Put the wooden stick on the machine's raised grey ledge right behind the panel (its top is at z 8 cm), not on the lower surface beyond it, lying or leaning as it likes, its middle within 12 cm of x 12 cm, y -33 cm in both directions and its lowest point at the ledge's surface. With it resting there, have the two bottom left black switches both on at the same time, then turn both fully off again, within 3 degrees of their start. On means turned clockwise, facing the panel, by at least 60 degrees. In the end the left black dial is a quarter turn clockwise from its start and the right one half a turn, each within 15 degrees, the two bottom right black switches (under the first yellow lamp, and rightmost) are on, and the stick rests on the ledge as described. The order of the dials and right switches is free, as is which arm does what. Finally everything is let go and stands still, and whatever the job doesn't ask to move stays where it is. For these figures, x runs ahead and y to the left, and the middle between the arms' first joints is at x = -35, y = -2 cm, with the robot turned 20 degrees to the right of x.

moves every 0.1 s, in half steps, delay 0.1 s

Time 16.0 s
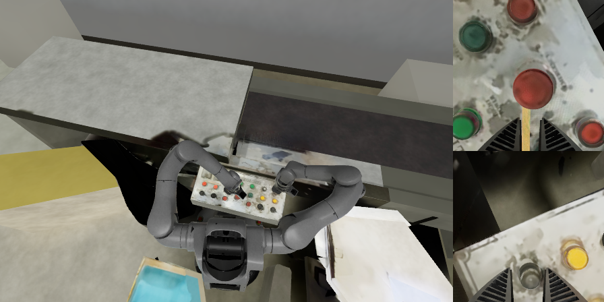C559 R579833373507599514439515422036e618694323 L506835376502598520432516429020e460682363

hold
hold
L503498502
L505496503
L506498506500500500495
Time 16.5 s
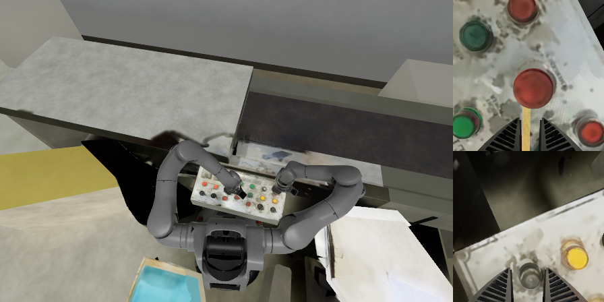C559 R579833373507599514439515422036e618694323 L507834375502598520432516429020e460682363

L504498508500500500495
L504500505
L502500504
L503500507
L503502507
L501502506
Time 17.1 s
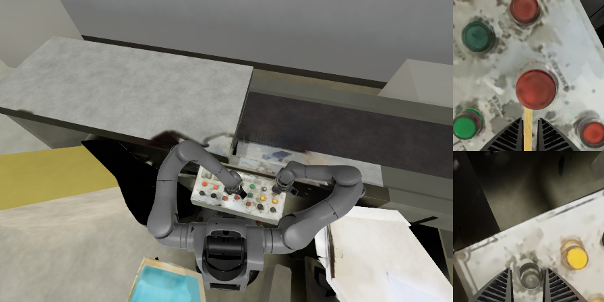C559 R579833373507599514439515422036e618694323 L507834376502598520432516428016e460682363

hold
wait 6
L502502501500500500491
L502502501500500500491
hold
hold
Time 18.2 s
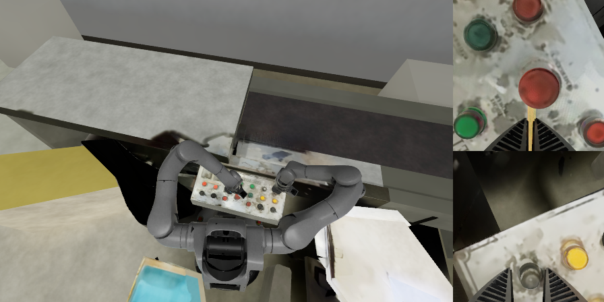C559 R579833373507599514439515422036e618694323 L507835377502598520432516429005e460682363

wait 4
R500500500501500498495 L498494499
R500500500501500498495 L497484498
R500502500500500500494 L493468500
R500502500500500500494 L491454506
R500500500500506500494 L497450512
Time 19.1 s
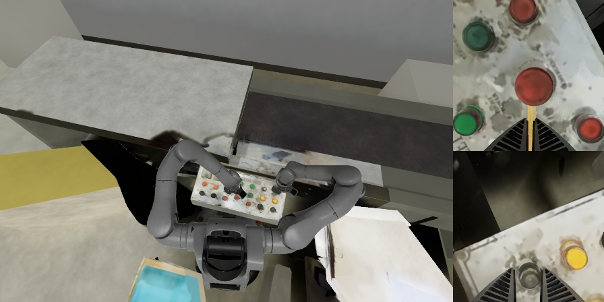C559 R579833373507599514439516422028e618694323 L506832376502598519432516429005e459680363

R502500501502512501494 L504452515
R501500503502510501494e507516490 L505462513
R501500503502512501495e507516490 L508470513
R502500501501516503495 L510474514
R501500503501514503507 L512476515
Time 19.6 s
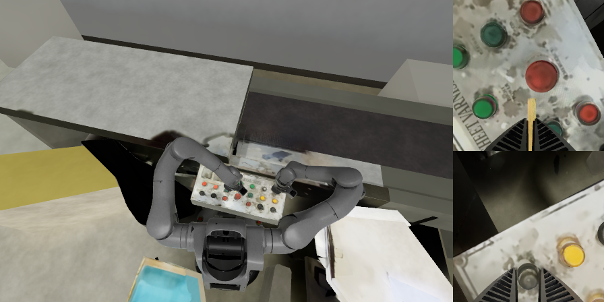C559 R579833373507599514432515428026e619696322 L507824377502598519432515429005e457674361

R502500504502512501500 L512478515
R501500503502510501500 L510482514
R501500503502508501500 L508482513
L508486510
R501498503503518502500 L506488509
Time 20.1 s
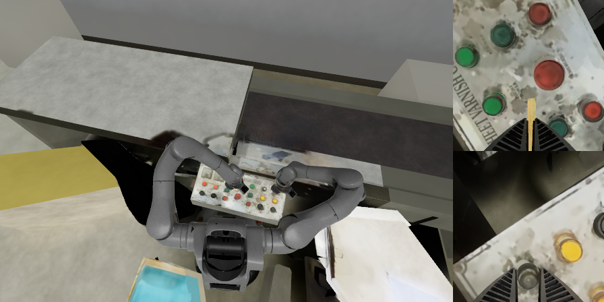C559 R579833373507599514426514434026e620697320 L508822379502598519432515428005e458672360

R501498503504534505500 L504490508
R501498503504540505500 L503490507
R502498504504540505500 L503490507
R502498504503538507500 L504490508
R502498504503540507500 L501494506
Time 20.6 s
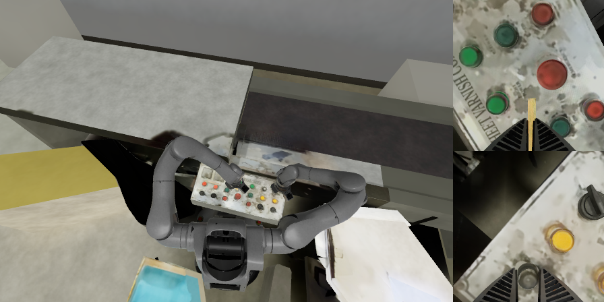C559 R579833373507599514409512460025e621700317 L509821379502598520432516429005e458671360

R502498504504540505500 Le493504503
R502498504504540505500
R502498504504540505500
R502498504504538505500 L496506495
R502498504505538503500 L498506496
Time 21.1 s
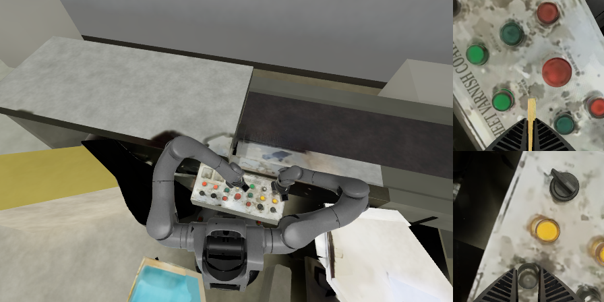C559 R579832373507599514400507494025e623703312 L509820380503598520432517429005e457671360

R502496504505540503500 L499504497
R502496504504540505500
R502498504504540505500
R502498504504540505500
R502498504504540505500
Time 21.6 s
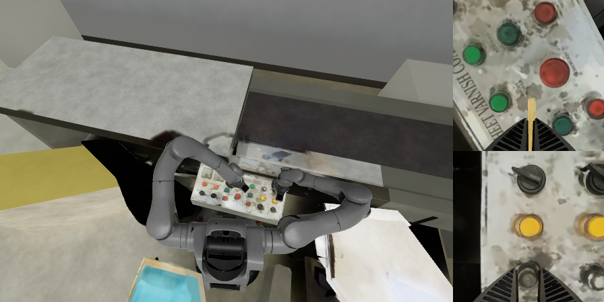C559 R579832373507599514404503529024e624706307 L509820380502598520432516429005e457671360

R502498504504540505500
R503496502504540505500e503494492
R503496502504538505507e502490497
R502496504504536505500
R502496504502528504500
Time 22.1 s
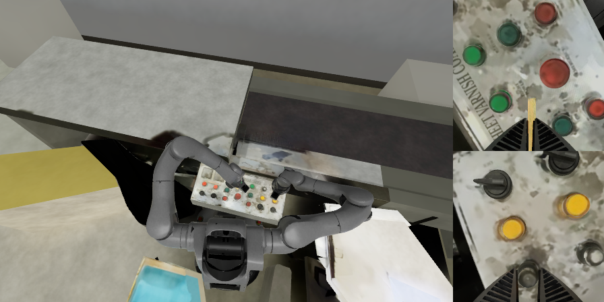C559 R579832373507599514420497560024e625707305 L509820380502598520432516429005e457671360

R502498501502520501500
R502498501502510501514e498490506
R502498501500504500513e499488504
R502494508501500498507
R501496506
